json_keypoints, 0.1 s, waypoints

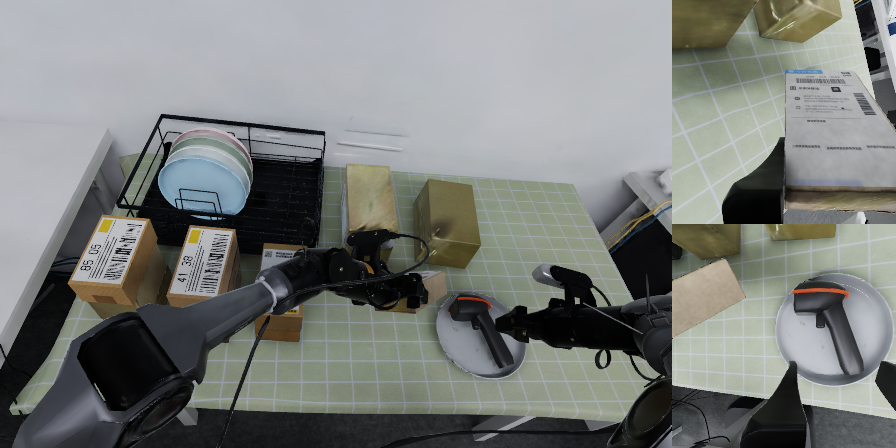R 231 -408 148, 39 24 -89, -10 -95 -30, 70. L 305 -215 148, 12 -71 -69, -40 -67 62, 76. Camera 0 4 765, 60 -16 -79, -12 -99 11
{"right": {"points": [185.1, -436.3, 254.7, 236.1, -365.1, 161.1, 226.6, -450.5, 134.3]}, "left": {"points": [291.1, -129.8, 231.0, 286.2, -247.7, 178.2, 324.6, -183.2, 118.2]}}

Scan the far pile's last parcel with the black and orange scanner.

{"right": {"points": [188.6, -434.0, 234.6, 222.2, -379.7, 123.5, 234.9, -469.0, 120.3]}, "left": {"points": [287.0, -116.6, 217.6, 288.7, -209.9, 137.2, 325.5, -173.9, 115.6]}}
